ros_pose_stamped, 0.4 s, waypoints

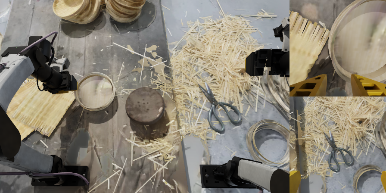R 279 -350 321, 49 1 -87, 1 -100 -1, 94. L 310 292 109, 6 -22 -97, 10 -97 23, 27. Camera -23 -14 801, 40 2 -92, 0 -100 -2
right_pose: {position: {x: 0.2788, y: -0.3504, z: 0.3209}, orientation: {x: -0.968, y: -0.001, z: -0.252, w: 0.006}}
right_gripper: {position: 0.0940}
left_pose: {position: {x: 0.3096, y: 0.2916, z: 0.1089}, orientation: {x: 0.992, y: 0.054, z: 0.023, w: 0.115}}
left_gripper: {position: 0.0270}

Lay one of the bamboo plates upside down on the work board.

left_pose: {position: {x: 0.3223, y: 0.2983, z: 0.0882}, orientation: {x: 0.988, y: 0.033, z: -0.002, w: 0.152}}
